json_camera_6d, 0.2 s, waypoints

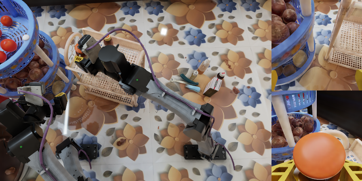R -190 -135 685, -80 -45 40, 57 -78 26, 44. L -328 16 717, 4 -60 80, 100 1 -3, 93. Camera 987, 0 -33 -94
{"right": {"position": [-0.190, -0.135, 0.685], "rotation": [-0.193, -0.439, -0.877, 0.568, -0.779, 0.265], "gripper": 0.044}, "left": {"position": [-0.328, 0.016, 0.717], "rotation": [-0.008, -0.802, -0.597, 0.999, 0.015, -0.033], "gripper": 0.093}}

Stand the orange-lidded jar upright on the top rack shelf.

{"right": {"position": [-0.198, -0.140, 0.676], "rotation": [-0.137, -0.414, -0.900, 0.554, -0.785, 0.277], "gripper": 0.039}, "left": {"position": [-0.328, 0.016, 0.717], "rotation": [-0.007, -0.802, -0.598, 0.999, 0.015, -0.032], "gripper": 0.093}}
